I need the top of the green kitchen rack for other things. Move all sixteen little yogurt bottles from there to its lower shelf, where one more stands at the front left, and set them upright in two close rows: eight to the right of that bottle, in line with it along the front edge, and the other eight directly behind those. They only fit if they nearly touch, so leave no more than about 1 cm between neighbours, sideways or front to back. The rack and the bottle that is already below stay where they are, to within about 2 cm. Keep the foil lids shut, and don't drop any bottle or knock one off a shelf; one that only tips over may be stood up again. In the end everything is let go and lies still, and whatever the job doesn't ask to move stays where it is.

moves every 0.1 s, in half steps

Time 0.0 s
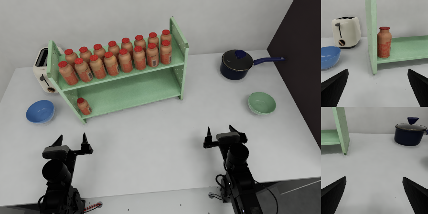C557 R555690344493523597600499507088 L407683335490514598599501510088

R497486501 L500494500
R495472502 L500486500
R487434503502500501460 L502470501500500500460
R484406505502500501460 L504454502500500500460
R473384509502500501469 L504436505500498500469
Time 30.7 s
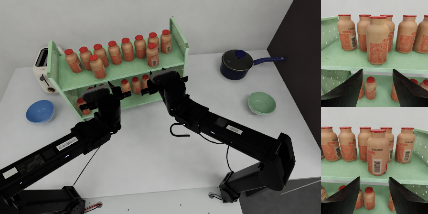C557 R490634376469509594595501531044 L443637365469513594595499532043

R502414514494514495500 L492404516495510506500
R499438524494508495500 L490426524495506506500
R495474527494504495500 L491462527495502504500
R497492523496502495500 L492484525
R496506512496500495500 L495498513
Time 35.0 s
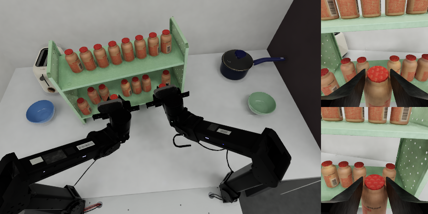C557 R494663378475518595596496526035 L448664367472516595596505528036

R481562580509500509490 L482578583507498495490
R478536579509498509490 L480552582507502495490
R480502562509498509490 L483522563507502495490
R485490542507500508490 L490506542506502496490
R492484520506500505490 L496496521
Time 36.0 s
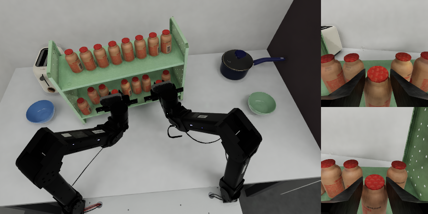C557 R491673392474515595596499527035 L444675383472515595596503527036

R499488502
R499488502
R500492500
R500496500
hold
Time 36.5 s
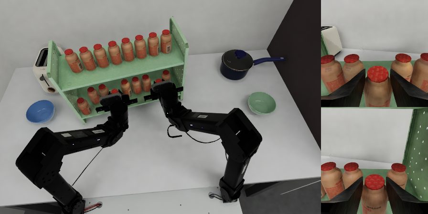C557 R490672393473514595596500527035 L444674383472514595596502528036

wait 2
R497500519 L495502518
R493502537 L491502536
R488508550 L487506547
R484518553 L487506552
R485518542 L492506543
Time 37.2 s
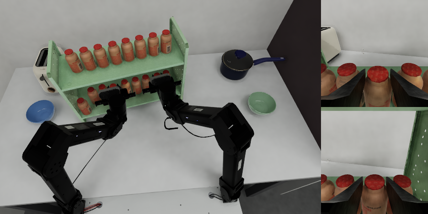C557 R489671401474512596597501526035 L441675391471514595596502529036

R490516529 L495506531
R494518515 L499510515
R497520505 L501512507
R499518502 L502508501
R500512500 L503506499
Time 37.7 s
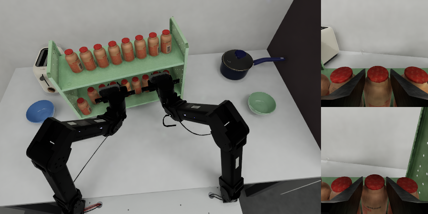C557 R487673405473513596596500527035 L440676395472514595596502528036

R500510500 L503504499
R500512500 L503504499
R500512500 L501504498
R500512500 L501506498
R500508500 L503504499
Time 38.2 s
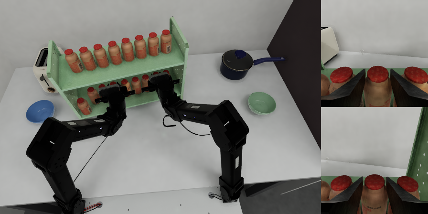C557 R487673405473513595596500527035 L440676395472514595596502528036

R500506500
hold
hold
hold
hold
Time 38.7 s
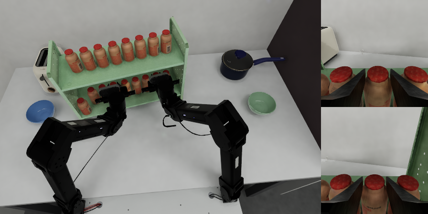C557 R487674405473514595596500527035 L440676395472514595596502528036

R500500500500500500514 L500502500498500499514
R500500500500500500509 L500500500498500499508
R504494488500500500506 L504494488498500499505
R507490477 L505488478
R518482444 L516484443
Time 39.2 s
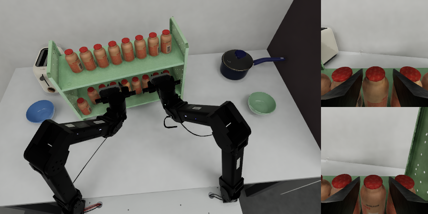C557 R489672402473513596596500527044 L442674392473514595596501527044

R525482416 L521488414
R527472395 L524474391
R528458388 L517462383
R514428406 L496432402499500502500
R503408428499500497500 L479410422
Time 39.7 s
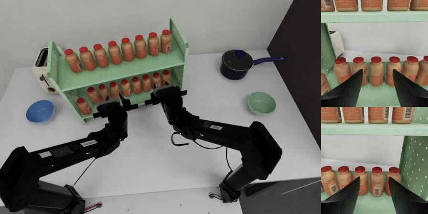C557 R493662380472511595596500528044 L447664370475513596597501525044

R489392456 L459394452496502503500
R479386476496498495500 L454390472495504504500
R471388494494498495500 L449388490495506504500
R470392507494498495500 L452388498495508506500
R462414539494498495500 L451406529493508505500
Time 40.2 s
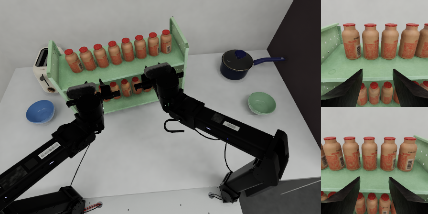C557 R485628377470510595595501530044 L435632365478512597597499523044

R458436564494498495500 L453422557493506505500
R463472573494498495500 L465460572493506505500
R469492569496498495500 L478484574495506504500
R479504550496500495500 L488496554
R485506533 L493496537
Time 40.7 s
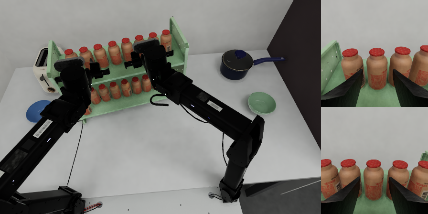C557 R478622392470512595595500530044 L428625379480515597598502520044

R495504513 L496492516
R498504504 L495494504
R500504500 L498496499
R500504500 L496496498
R500504500 L496496498
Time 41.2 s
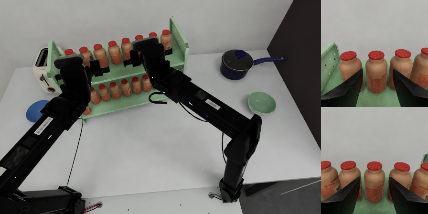C557 R477622393470512595595500531044 L428624381480515597598502520044

R500506500 L498496499
R500504500
hold
hold
hold
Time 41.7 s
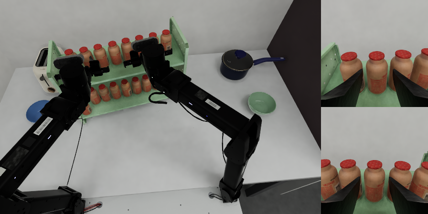C557 R477622393470513594595499531044 L428624381480514597598502520044

hold
R496500516 L494498515
R491498531 L493498532
R487502543 L492500546
R483504545 L492504550
R486502536 L495502540
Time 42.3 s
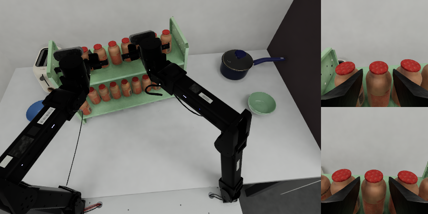C557 R474622402470513595595500530044 L426623389480514597598502520044

R489502526 L496502529
R494500512 L499500515
R498502504 L501502507
hold
L504502502
L502502501
L504504502
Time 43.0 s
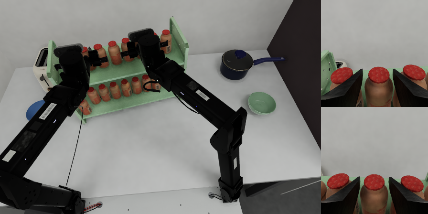C557 R473622404470514594595500530044 L425623392480514597598502520044

L502504501
hold
hold
hold
R500498500502500501480 L502500501498500499479
R500496500502500501479 L502500501498500499479
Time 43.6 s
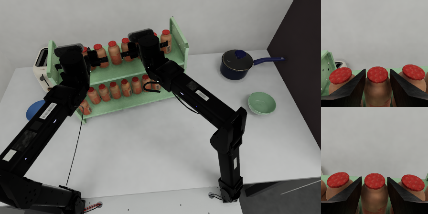C557 R473623404470514594595499531038 L426623392480514597598502520035

R502484492500500500486 L502490492498500499488
R506474483500500500486 L502478483500500500489
R520472447502500501486 L509476446501498498489
R531472413 L514474415
R540470383 L517478383504494497490
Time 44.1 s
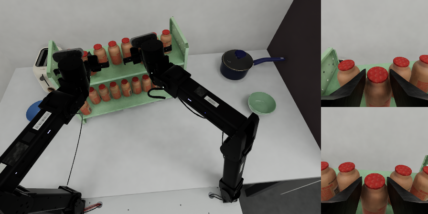C557 R476621395469516594595498532038 L429621383482516597598502518035

R545472373504500505490 L516484371503490499490
R537506389 L511516387501486498490
R524538409504498505490 L502546404501482498490
R503588445502498505490 L493594440500476500490
R490612468502496505490 L486616466504474497490
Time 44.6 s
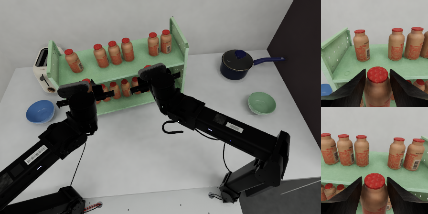C557 R482632370466516593594496535038 L432633358472516595596505528035

R479622485504496506490 L482626486506474496490
R476618490504496509490 L483622494507476495490
R470612501506496510490 L479618502508478493490
R466614510504496509490 L478616509508480493490
R465588525504496509490 L472590524508486493490
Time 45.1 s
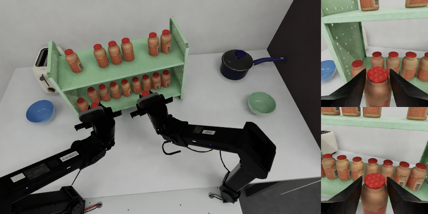C557 R477663368463517592592496538038 L429664358459516590591507541035

R467564537504498509490 L470566536511490492490
R476528537506500510490 L477532536510496494490
R482508531505500507490 L485512528507500495490
R489488517505500507490 L492496516506500496490
R494486508504500506490 L496496507
